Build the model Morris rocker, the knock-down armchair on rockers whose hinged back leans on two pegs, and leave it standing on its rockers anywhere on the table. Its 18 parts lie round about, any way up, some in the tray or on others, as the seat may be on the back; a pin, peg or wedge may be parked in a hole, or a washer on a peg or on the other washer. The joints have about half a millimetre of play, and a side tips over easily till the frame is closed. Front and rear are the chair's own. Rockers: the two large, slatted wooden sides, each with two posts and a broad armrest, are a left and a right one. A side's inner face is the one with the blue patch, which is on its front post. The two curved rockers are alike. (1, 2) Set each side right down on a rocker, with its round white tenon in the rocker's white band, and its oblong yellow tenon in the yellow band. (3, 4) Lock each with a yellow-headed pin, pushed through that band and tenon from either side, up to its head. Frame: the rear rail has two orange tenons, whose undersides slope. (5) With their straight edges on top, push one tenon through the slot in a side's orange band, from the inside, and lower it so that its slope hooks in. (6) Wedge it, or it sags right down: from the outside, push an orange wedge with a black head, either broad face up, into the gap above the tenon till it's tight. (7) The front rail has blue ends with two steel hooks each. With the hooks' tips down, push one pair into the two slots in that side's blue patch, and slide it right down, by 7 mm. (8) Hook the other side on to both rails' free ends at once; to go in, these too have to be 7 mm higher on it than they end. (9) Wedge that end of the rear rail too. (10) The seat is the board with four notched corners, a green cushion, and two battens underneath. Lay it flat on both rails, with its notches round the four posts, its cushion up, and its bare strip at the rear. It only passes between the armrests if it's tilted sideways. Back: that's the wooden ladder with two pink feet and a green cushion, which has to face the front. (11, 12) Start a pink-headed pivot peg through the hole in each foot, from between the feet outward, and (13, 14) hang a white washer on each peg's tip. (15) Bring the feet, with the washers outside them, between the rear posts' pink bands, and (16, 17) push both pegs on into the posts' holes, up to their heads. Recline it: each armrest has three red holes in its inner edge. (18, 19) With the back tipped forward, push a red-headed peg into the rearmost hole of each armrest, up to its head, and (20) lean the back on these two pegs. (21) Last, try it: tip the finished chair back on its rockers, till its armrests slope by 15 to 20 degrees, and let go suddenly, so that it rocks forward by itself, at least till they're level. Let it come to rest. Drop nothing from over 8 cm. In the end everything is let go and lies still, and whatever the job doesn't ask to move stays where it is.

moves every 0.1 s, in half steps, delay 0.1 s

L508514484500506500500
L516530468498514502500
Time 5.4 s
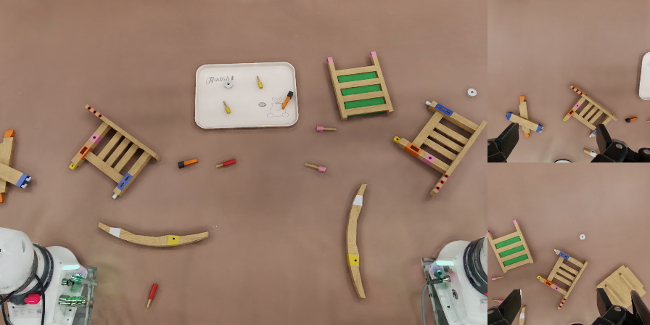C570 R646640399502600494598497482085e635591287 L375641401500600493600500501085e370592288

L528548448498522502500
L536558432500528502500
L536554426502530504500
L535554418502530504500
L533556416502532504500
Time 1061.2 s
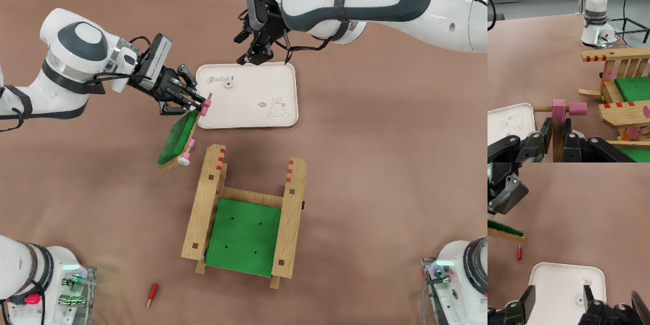C570 R493705398436577498489494599056e608610318 L473702357580555476470501404014e379592288

R464568536494506512500
R464574536494506512500
R464584538494506512500
R464568532496504510500
R462574530496504510500
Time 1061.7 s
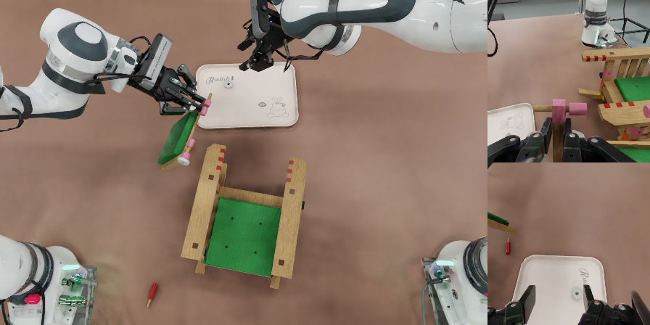C570 R494719402434575498494497600056e608617325 L473702357580555476470501404014e379592288

R462578530496504512500
R462588530496506512500
R464572526498504510500
R464574526498504510500
R464570526498504510500
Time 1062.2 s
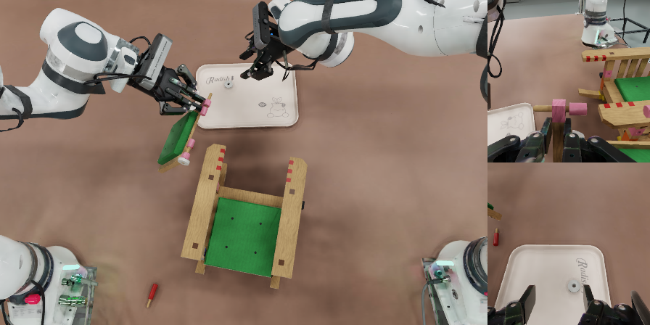C570 R494732404433574499496498600056e607625332 L473702357580555476470501404014e379592288

R464568524498504510500
R464564524498504510500
R464554522498504510500
R464546520498502510500
R464538520498502508500
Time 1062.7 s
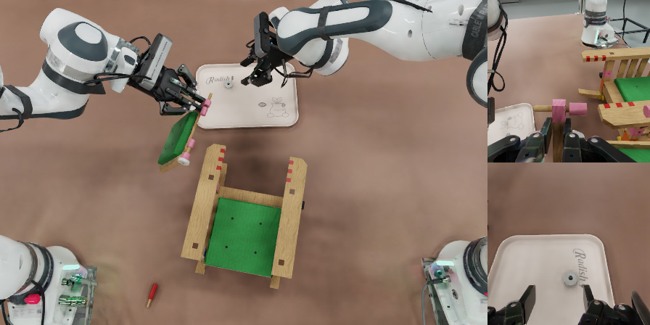C570 R494742406432573499497499600056e607631336 L473702357580555476470501404014e379592288

R466534518500502508500
R466532516500502508500
R468532514500502506500
R468532514500502506500
R468534516500502506500
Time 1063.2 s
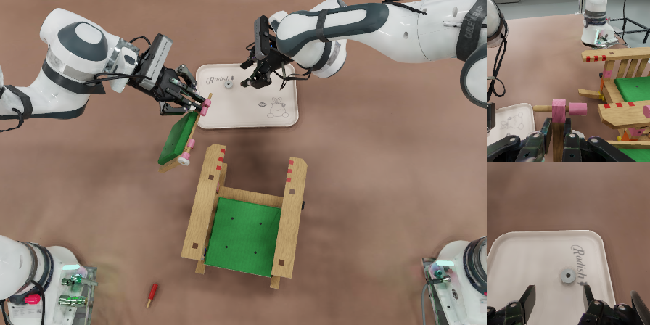C570 R494745407432573499498500600056e607635338 L473702357580555476470501404014e379592288

R468530514500502506500
R468524512500502506500
R468520512500500506500
R468516512502500506500
R470516510502500506500
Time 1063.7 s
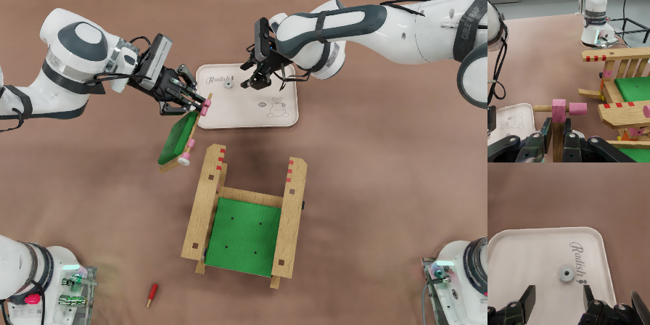C570 R494747407431573499499500600056e606637339 L473702357580555476470501404014e379592288

R470516510
R474518510
R482516510
R490514508
R496506504
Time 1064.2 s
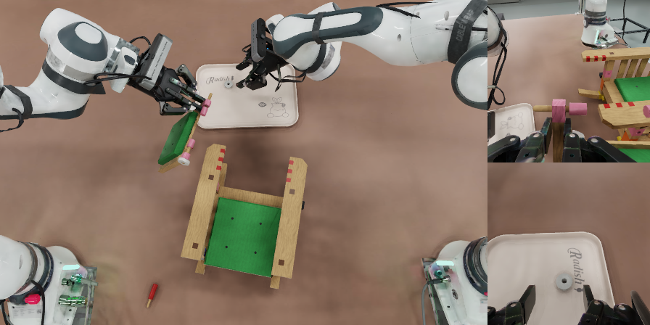C570 R490749409429570499499500600056e606640340 L473702357580555476470501404014e379592288

hold
R500496496
R502494494
R502496494
R504498494
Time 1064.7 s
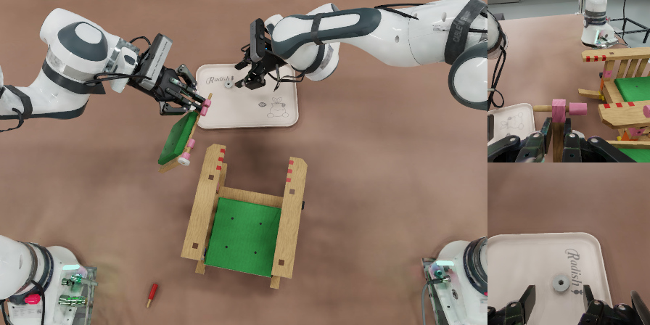C570 R490749409429570500499499600056e605642340 L473702357580555476470501404014e379592288

R504498496
R506498496
R506498496
R506498496
R506498496
R506498496
R506498494
R506500494
R506502494
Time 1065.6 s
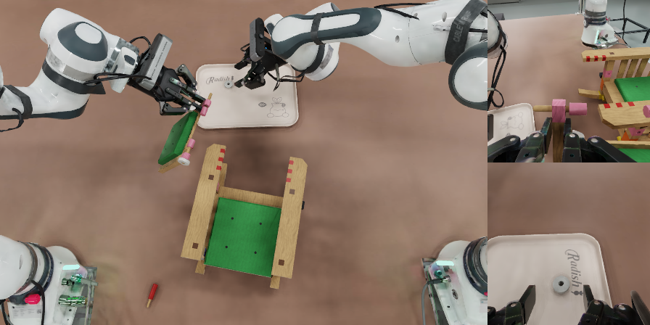C570 R490749409429570500499500600056e605641340 L473702357580555476470501404014e379592288

R506504496
R504504498
hold
hold
R498498502e498502500
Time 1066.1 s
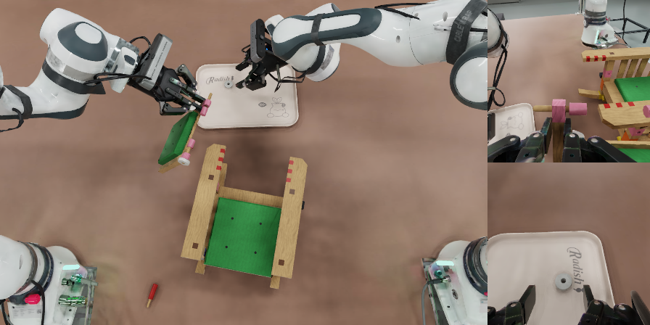C570 R490749408430571499499500600056e606641340 L473702357580555476470501404014e379592288

R496496502e500502500
R494496502e500502502
R494496502e500504502
R494498502
R496498502
R496498502
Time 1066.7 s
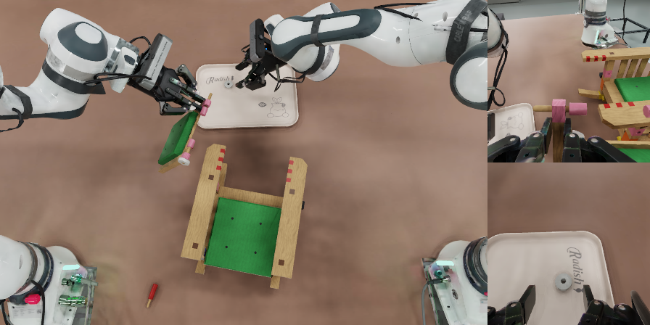C570 R490749408430572499499500600056e606641340 L473702357580555476470501404014e379592288

R496498502
R496498502
R496498502
R496498502
R496498502
R496498502
R496498504
R498500504
R498500504
R498500504
R498502504498500504500
R496504504498500506500
R494510504498500508500
R492516502498500510500
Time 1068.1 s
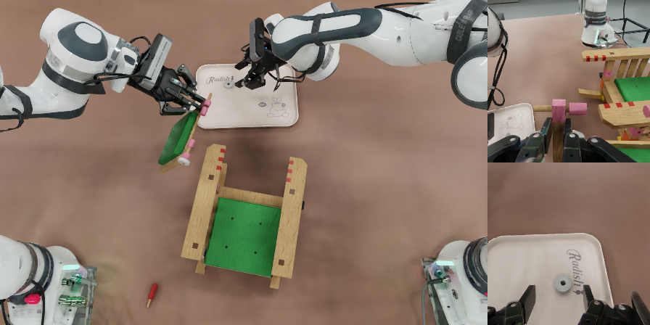C570 R490748409429571499499500600056e606641340 L473702357580555476470501404014e379592288

R488522500498498510500
R484524502500498510500
R478524504502498508500
R474524504504498506500
R472524504504498506500
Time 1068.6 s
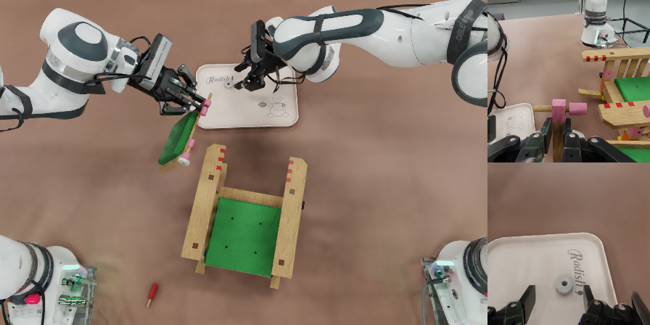C570 R489750408427568498500503600056e607644342 L473702357580555476470501404014e379592288

R470526504504498504500
R470528504504496502500
R468528504506496502500
R472524504506496502500
R476526504506496500500
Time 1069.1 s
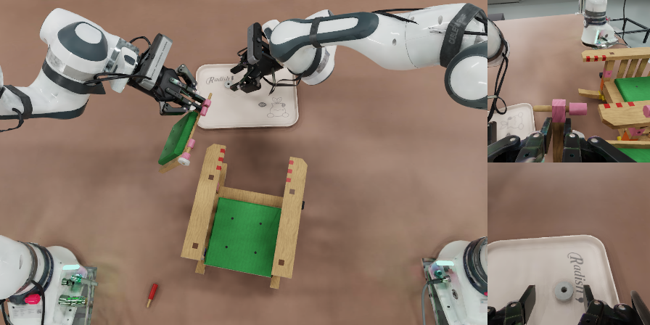C570 R485753408426567498500504600056e606648343 L473702357580555476470501404014e379592288

R478526504506496500500
R482524504506496500500
R482526504506496498500
R484526504506496498500
R484524504506498498500
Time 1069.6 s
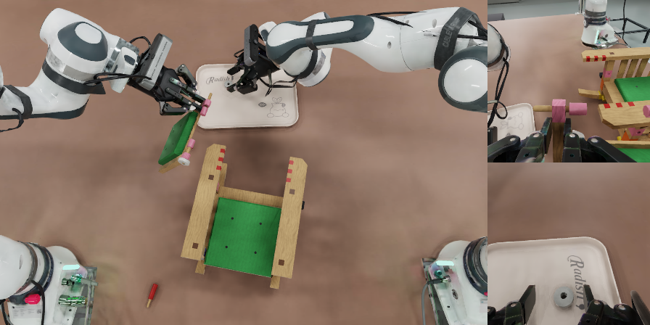C570 R483754408425566498500503600056e604650343 L473702357580555476470501404014e379592288

R486522504506498498500
R488520504506498498500
R490520504506498498500
R492518504504496498500
R492518502504496498500
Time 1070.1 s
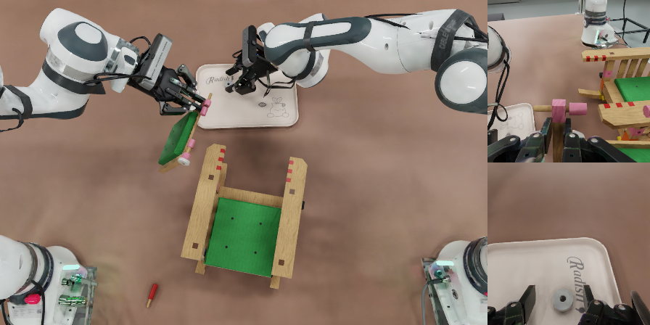C570 R482755408425566498500503600056e603651343 L473702357580555476470501404014e379592288

R492516502
R494512498
R496506498
hold
R502496500
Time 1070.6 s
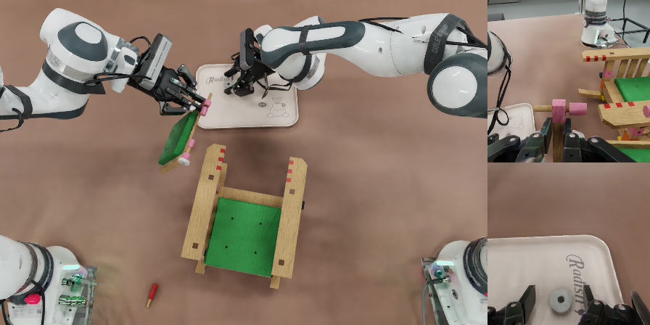C570 R481758408426567499499501600056e601653342 L473702357580555476470501404014e379592288

R502494500
R502496498
R502496496
R504498496
R504498498
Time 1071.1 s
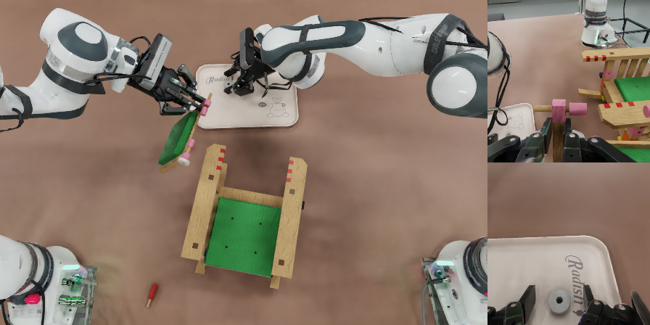C570 R481757409426567498498501600056e601653342 L473702357580555476470501404014e379592288

R504498498
R504498498
R504496498500502500460
R502496498500502500460
R502496498500502500460
R502496496500502500460
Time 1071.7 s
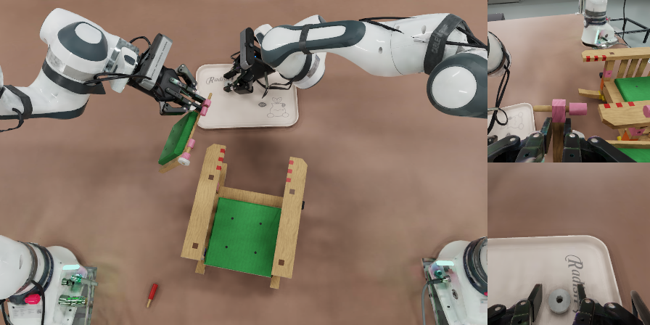C570 R481757409426567498498501600028e601653342 L473702357580555476470501404014e379592288

R502498496500500500472
R502498496500500500475
R502498496500500500475
R502498496500500500475
R502498496
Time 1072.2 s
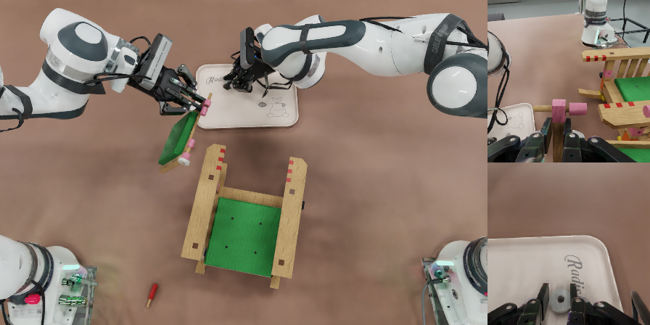C570 R481757409426567498499501600025e601653342 L473702357580555476470501404014e379592288

R502498496
R502498496
R502498496
hold
hold
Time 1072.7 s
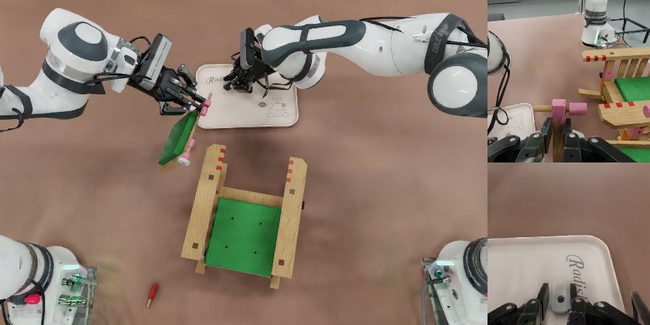C570 R481757408426567498498501600025e601653342 L473702357580555476470501404014e379592288

hold
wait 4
R498496502
R500492502
R500480500
R500470500
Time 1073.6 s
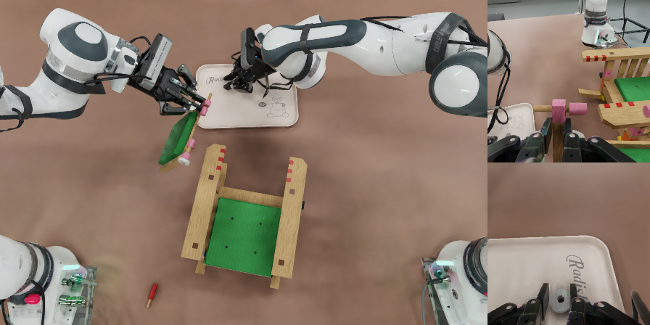C570 R481756409426567499499501600025e602651342 L473702357580555476470501404014e379592288

R500454498498502500490
R502442494494502500490
R502434486484506498490
R504432478474508496490
R504434468462512494490
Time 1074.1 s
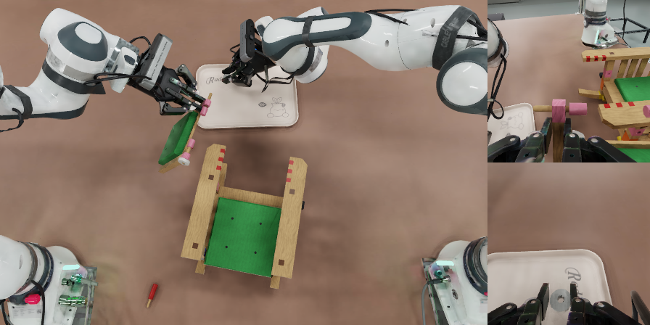C570 R480746408425566498501503600025e603646341 L473702357580555476470501404014e379592288

R506440462454516490490
R508446460448518488490
R508450460446520488490
R504450460446520488490
R500450460446520488490
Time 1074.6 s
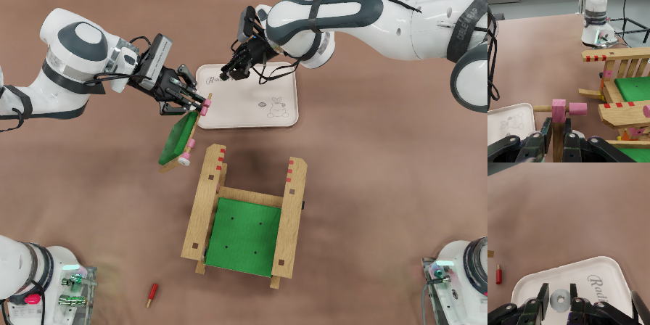C570 R481734402426565486511532594025e604637338 L473702357580555476470501404014e379592288

R500450460446520486490
R498450462446520486490
R498450462446520486490
R496448464448522486490
R496448466448522486490
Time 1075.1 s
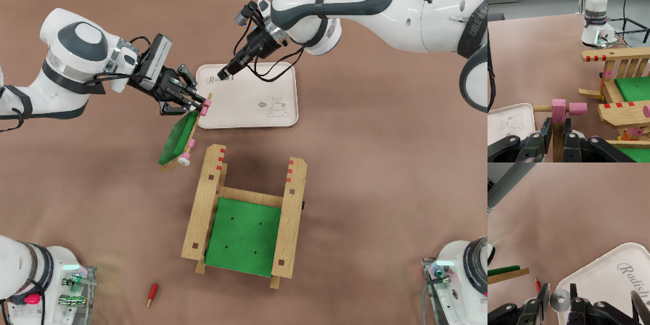C570 R481724394426562474523560576025e605632335 L473702357580555476470501404014e379592288

R496448464446520486490
R498448464446520486490
R498448464446520488490
R500446466446520488490
R502446466446520488490
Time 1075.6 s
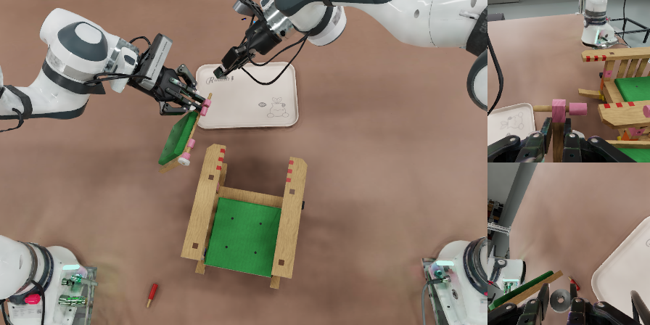C570 R479713387425555464534580550025e605628333 L473702357580555476470501404014e379592288

R504446466446520486490
R506444466446520486490
R506442464446518488490
R506442462446518488490
R506442460446518488490
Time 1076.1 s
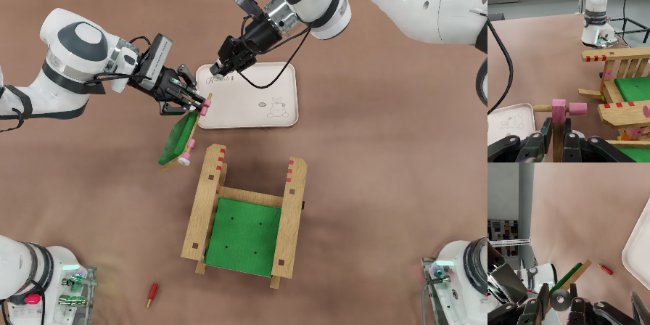C570 R478703381422546457542589518025e607624331 L473702357580555476470501404014e379592288

R504442460446518488490
R502452460452516490490
R502460462460512490490
R500478464472508492490
R500488468480504494490
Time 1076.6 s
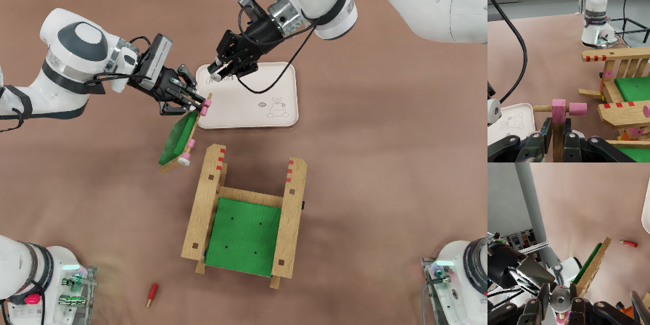C570 R478696375419537454546588490025e609621329 L473702357580555476470501404014e379592288

R500494476488502496490
R498496482490502496490
R498498486494502496490
R496498488494502496490
R496496492496502496490
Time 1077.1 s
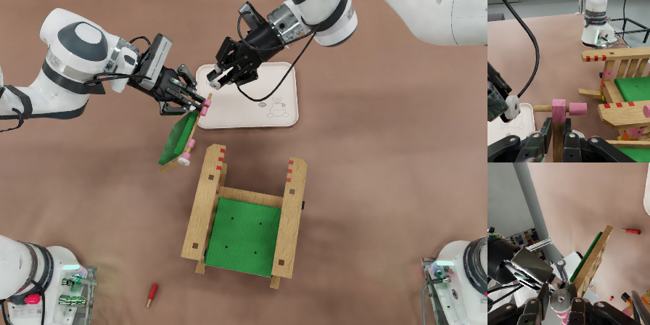C570 R478697370419535453546588486025e609619328 L473702357580555476470501404014e379592288

R494496494
R494496494
R496496498
R496496500
R496494504
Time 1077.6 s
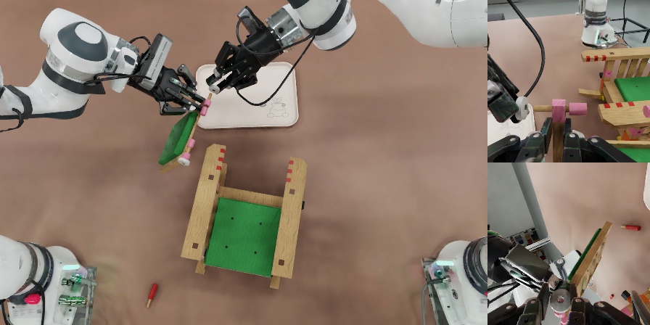C570 R477698368420535452547587486025e609619328 L473702357580555476470501404014e379592288

R496492506
R496492506
R496492506
R496492506
R496494504
R498496502
hold
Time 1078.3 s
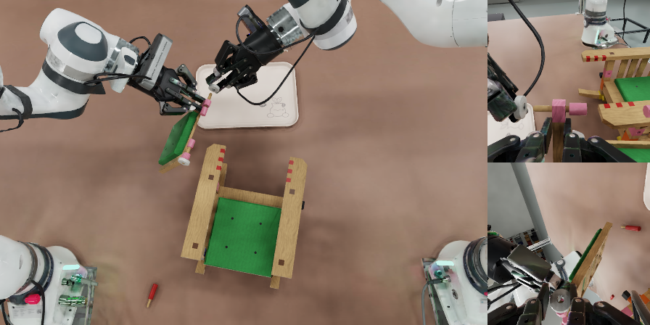C570 R477696369419536453547587485025e609618327 L473702357580555476470501404014e379592288

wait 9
R498502500
R496502498
R496502496
R494500496
R494500494502502500490
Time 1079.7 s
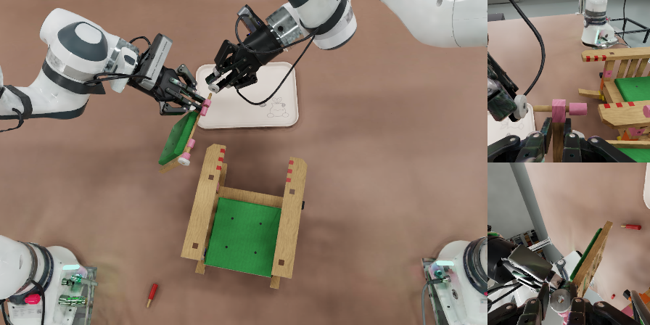C570 R477696368419536453548587485025e609618327 L473702357580555476470501404014e379592288

R494500494
R494500492
R498500490
R500500492
R502500494
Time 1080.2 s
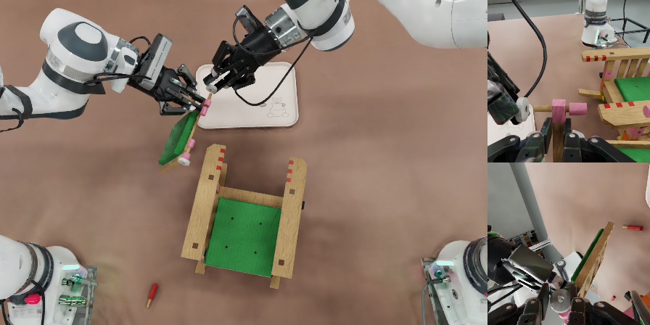C570 R476696368419536453548587485025e609618327 L473702357580555476470501404014e379592288

R502500494
R502500494
R502500494
R502500494
R502500494
R504500496
R504498498
hold
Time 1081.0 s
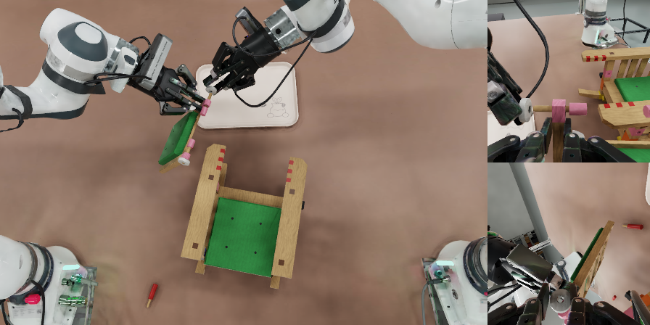C570 R476696367419536454548586484025e609618327 L473702357580555476470501404014e379592288

hold
hold
hold
hold
hold
hold
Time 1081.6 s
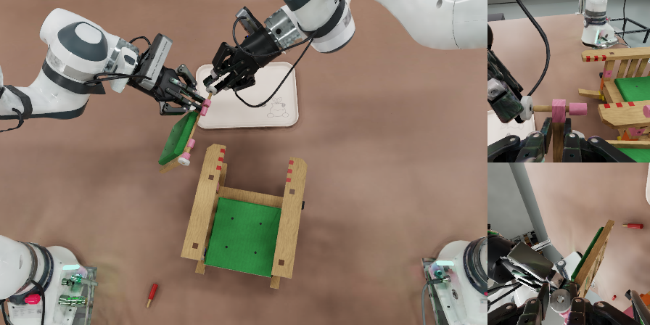C570 R476696367419537454548587485025e609617326 L473702357580555476470501404014e379592288

hold
hold
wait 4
R500500498500502500490
hold
hold
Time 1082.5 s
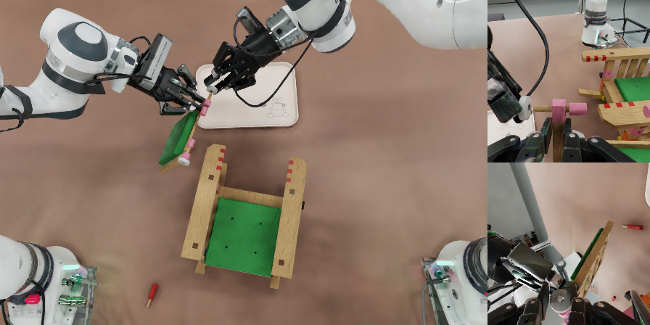C570 R476696367419536454547587485025e609617326 L473702357580555476470501404014e379592288

R500500498502504498490
R498498496
R498498494
R496496490
R496496490
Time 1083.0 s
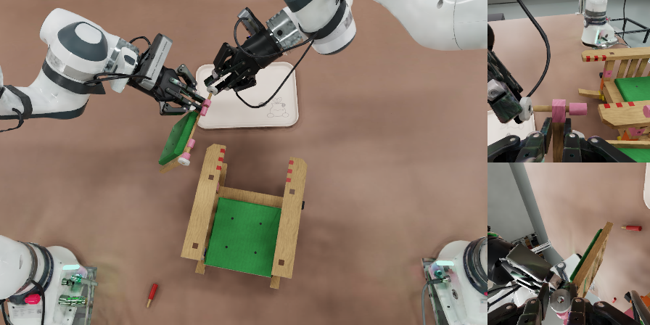C570 R476697367418537456548587484025e609616325 L473702357580555476470501404014e379592288

R496496492
R494496492
R496496494
R496496494
R496498494
R496498494
R498500494
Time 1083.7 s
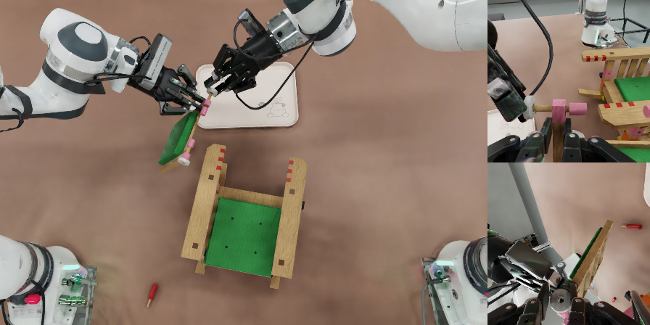C570 R476696366418537456548586485025e609616325 L473702357580555476470501404014e379592288

R498500496
R498502498
hold
R496500500
R496500502
R496498500
R496496500
R496496500
R496496500
R498494500
R498494500
R498494500
R498494498
R498494496
R498494496
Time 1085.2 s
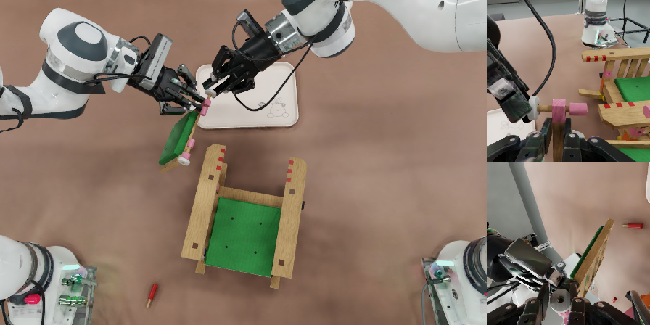C570 R475696365418538456548587485025e609615324 L473702357580555476470501404014e379592288

R496494494
R496494492
R496494490
R494494488
R496494490
R496494490
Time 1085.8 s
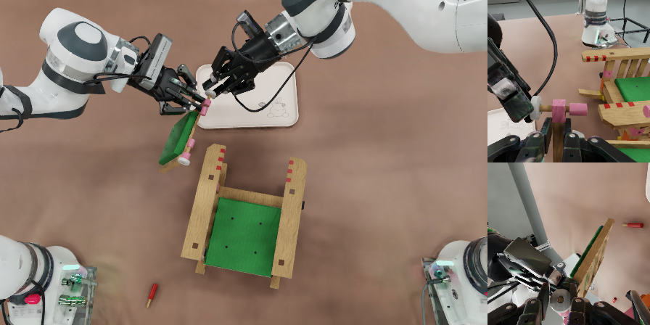C570 R475696364418538456548586485025e609615324 L473702357580555476470501404014e379592288

R496494492
R496494494
R496494494
R496492494
R496492494
R496492494
R496494496
R496494496
R496494496
R496494496
R496494498
R496494498
R498494498
R498494498
R498494498
R498494498
R498494498
R498496500
R498496500
R498496500
R498496500
R498496498
R498498496
R498500496
R498502494
R498502494
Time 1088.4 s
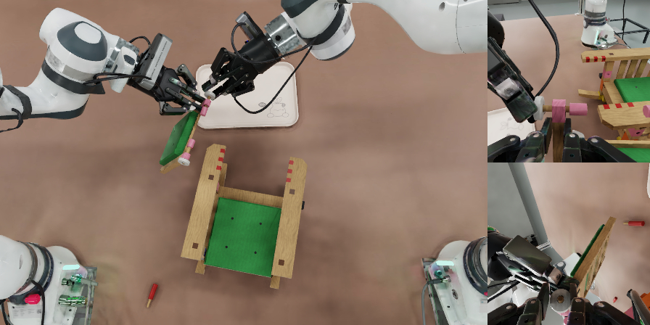C570 R475696363418537456548587485025e609614323 L473701357580554475470501405014e379592288

R498502494
R498502494
R498502494
R498502496
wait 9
R500500500
R500500500500500498514
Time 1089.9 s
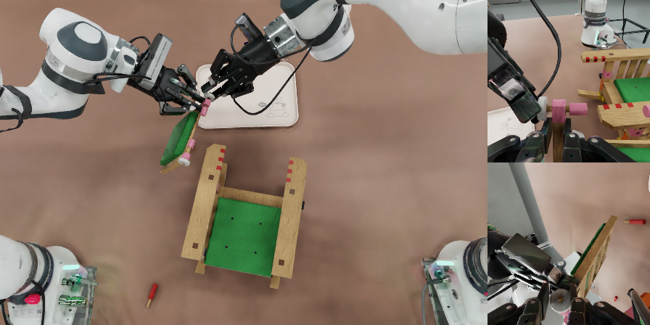C570 R475696363418537456548587485025e609614323 L473701357580554475470501405014e379592288

R500500500500500498510
R500500500500500498510
R502502502500500498506
R506508508
R504506508
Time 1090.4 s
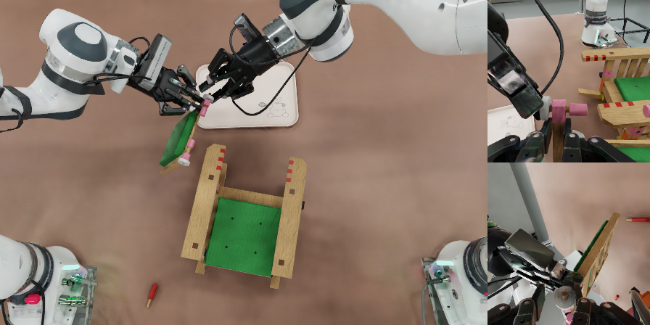C570 R474695362418537455547587485035e609614323 L473702357580555476471501404014e379592288

R504506508
R504506508
R504506508
R504506508
R504506508
R504506508
R506506508 L502498500
R506504510 L504496500
R508502512 L504496500
R510502512 L504496500
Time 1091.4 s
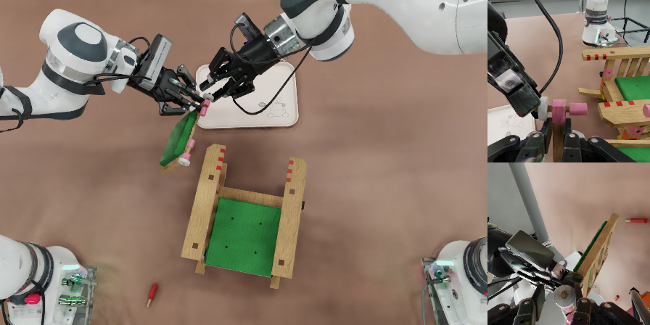C570 R474695363418537456548586484036e609614323 L473702357580555476471501404014e379592288

R512502512 L504496498
R516500512 L502496498
R518500514 L502496498
R520500514 L502498496
R520500512 L502498496
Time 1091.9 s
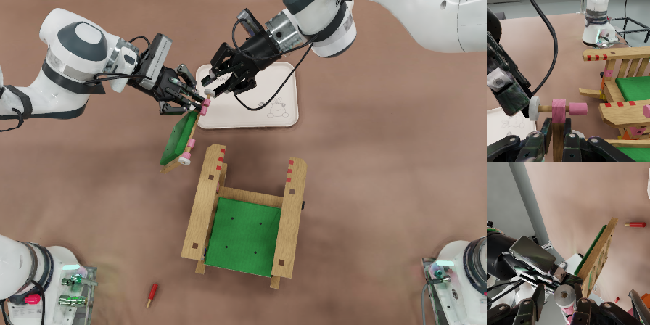C570 R476694366418537457548586484036e609614323 L473702358580555476471501404014e379592288

R522500512 L502498496
R522500510 L502498496
R520504506
R518508500
R514510496
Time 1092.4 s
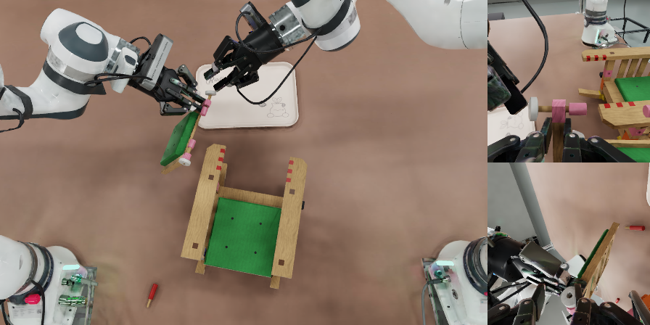C570 R477693369417537457547587484036e610614324 L473702357580555476470501404014e380592288

R514512492
R514512492
R514512492
R512512494
R510510496
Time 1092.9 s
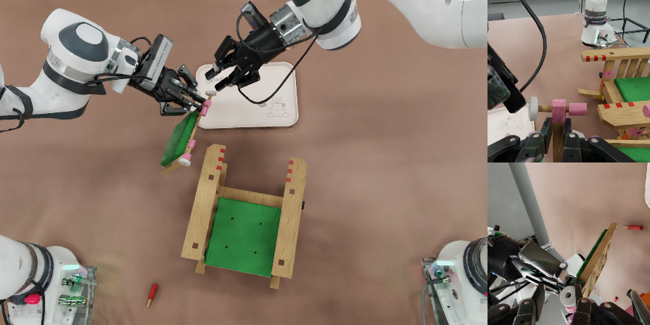C570 R478693368418538456548586485036e610614324 L473702357580555475470500404014e380592288

R506508496
R502508494
R500506494
R498504494
R498502498
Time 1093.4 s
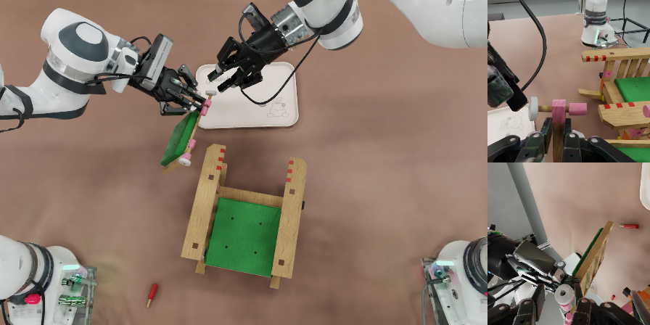C570 R479694368419538456549586484036e611614324 L474702357580555476470501404014e380592288

hold
hold
hold
hold
hold
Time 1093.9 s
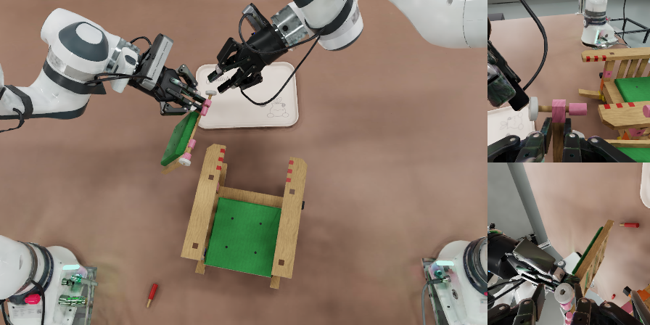C570 R479694368419538455548586484036e611614324 L473702357580555476471501404014e380592288

R496502502
R496502502
R496502502
R498502502
R498502502
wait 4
R500500502
R500500504
R502500508
R502500510
R502500514
R502498516
R502498516
